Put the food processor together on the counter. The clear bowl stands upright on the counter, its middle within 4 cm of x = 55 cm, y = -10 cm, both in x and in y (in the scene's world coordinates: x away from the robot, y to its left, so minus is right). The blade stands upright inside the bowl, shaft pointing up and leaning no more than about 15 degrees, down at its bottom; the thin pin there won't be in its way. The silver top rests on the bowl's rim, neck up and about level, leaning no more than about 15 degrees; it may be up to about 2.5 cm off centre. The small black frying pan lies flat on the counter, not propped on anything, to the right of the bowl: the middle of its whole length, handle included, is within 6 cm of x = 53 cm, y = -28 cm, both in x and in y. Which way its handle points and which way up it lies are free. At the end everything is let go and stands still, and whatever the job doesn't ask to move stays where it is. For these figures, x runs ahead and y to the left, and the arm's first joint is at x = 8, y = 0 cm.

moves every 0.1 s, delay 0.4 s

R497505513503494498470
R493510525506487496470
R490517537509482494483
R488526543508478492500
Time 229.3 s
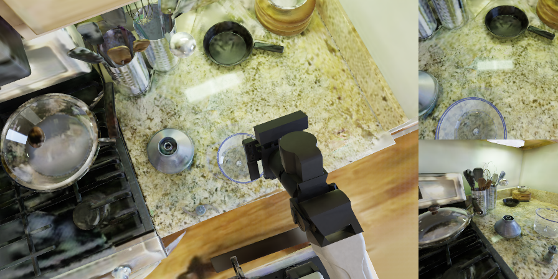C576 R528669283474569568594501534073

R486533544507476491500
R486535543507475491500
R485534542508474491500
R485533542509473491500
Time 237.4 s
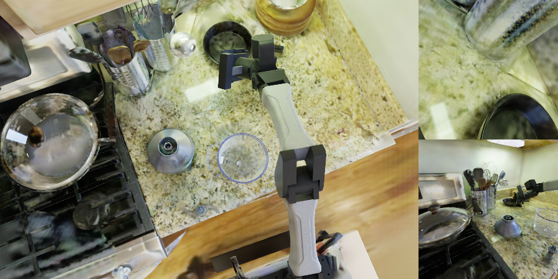C576 R507717364426552543505441580044

R500510497497500500460
R501507497498500500470
R502501498500500500491
R503500498500500500493
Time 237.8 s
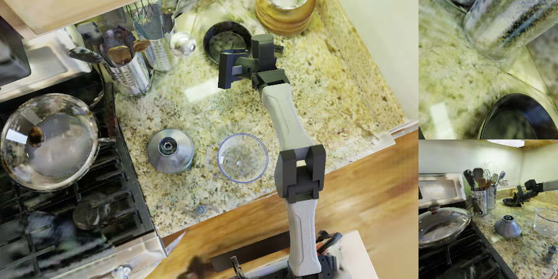C576 R507718364427553543506441581030

R503501498500500499493
R503501498500500499493
R505482492
R506463487
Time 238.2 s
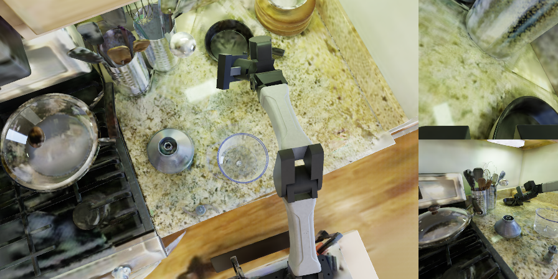C576 R506720364427553543506443582007

R513449481499505499493
R520435477500511499493
R531430478503516500493
R525430490507513501494
R516430504511508502494
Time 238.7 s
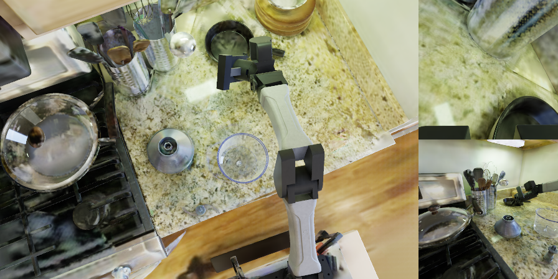C576 R506720362427554542506444582007

R521426510515510503494
R519427510516508503494
R517426511516507503495
R513426517518505504495
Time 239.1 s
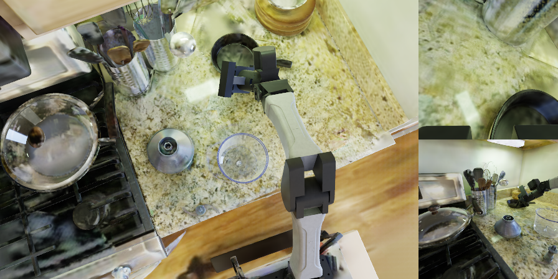C576 R512719351434562542513454588006

R510427519518503504495
R509427519518503504495
R509426519518502504495
R508427519518502504495
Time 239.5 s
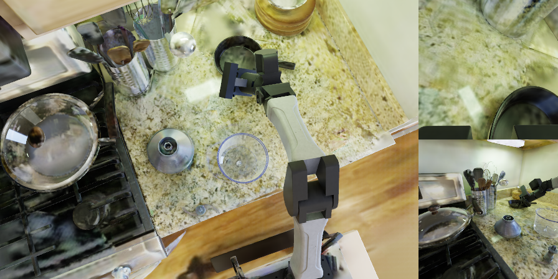C576 R514719349437564544516455588006

R505431517518501503495
R502438514517500502494
R509442507517503501494
R519445500516507500494
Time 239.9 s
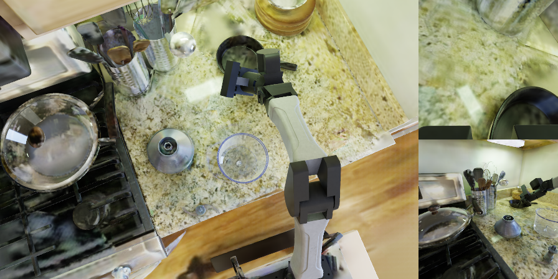C576 R516717350438563546519456587006

R527451497515509499494
R537456500514513499494
R542460504515514498494
R543462503515515497494
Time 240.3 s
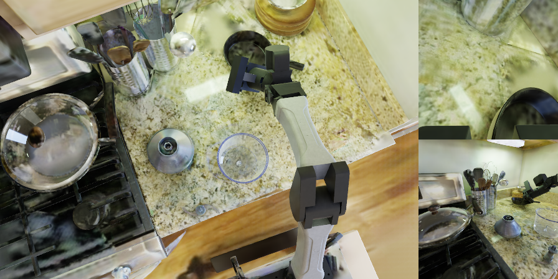C576 R521710348439561551525453585007

R531463506515511497494
R529464506515511497494
R530464505516511497494
R535465502516513497494
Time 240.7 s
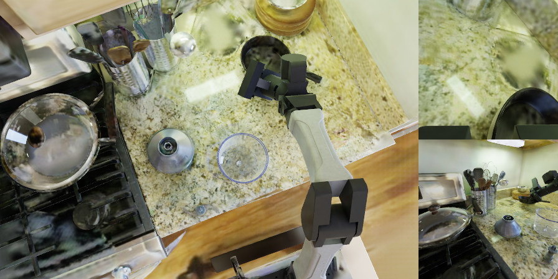C576 R532707344447561559536454581007

R531466504515511497494
R536469506515512496494
R538472506515513495494
R540476502514514495494
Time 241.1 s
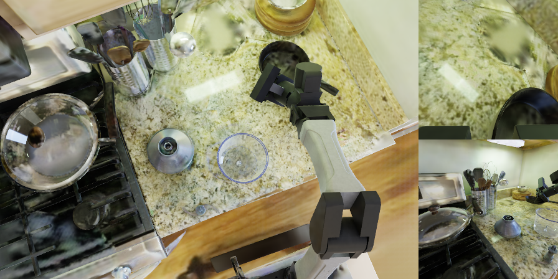C576 R543706339457562566547453575007

R532476504513512495494
R530485507513513494494
R527493509514514494494
R521493510514511494494
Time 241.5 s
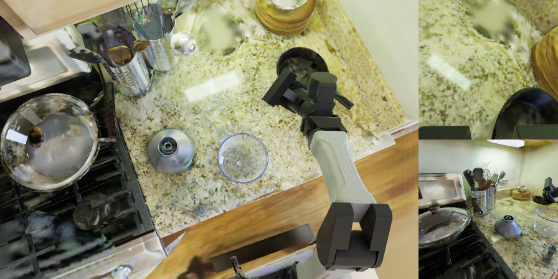C576 R554706335466561572556452568007

R515496511512509494494
R511495516513506494494
R508495520514503494494
R506499520513501494494
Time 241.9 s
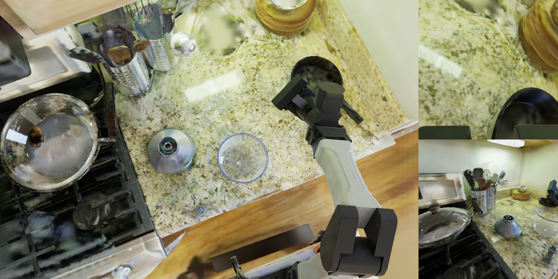C576 R562711332477561576564451559007

R504501517510501494494
R504507515508500494494
R504512513506500494494
R503516512505500494494
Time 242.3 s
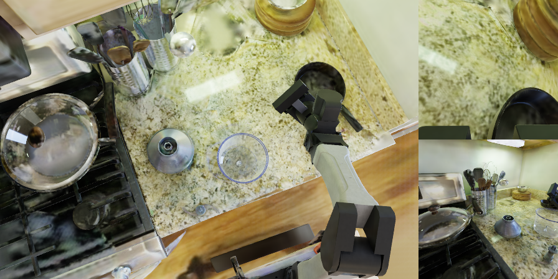C576 R564714331482558579568449553007

R503516511505500494494
R502513508505500494494
R502509507505500494494
R501507506505500495494
